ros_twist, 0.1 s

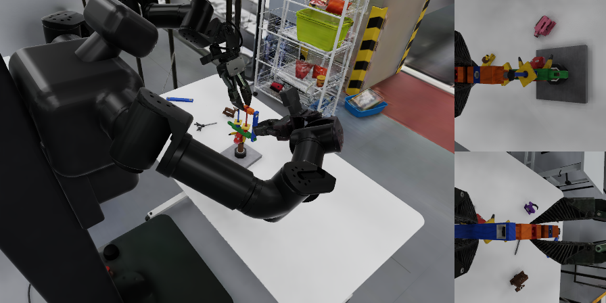R 469 -48 196, -11 86 -49, 99 12 0, 18. L 462 13 253, 6 -51 -86, 99 12 -1, 18. Camera -163 -689 924, 45 57 -69, 79 -61 1

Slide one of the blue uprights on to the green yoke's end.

right_twist: {linear: {x: -0.002, y: 0.013, z: -0.001}, angular: {x: 0.00, y: 0.00, z: 0.00}}
right_gripper: {position: 0.000}
left_twist: {linear: {x: 0.000, y: 0.000, z: 0.000}, angular: {x: 0.00, y: 0.00, z: 0.00}}
left_gripper: {position: 0.000}
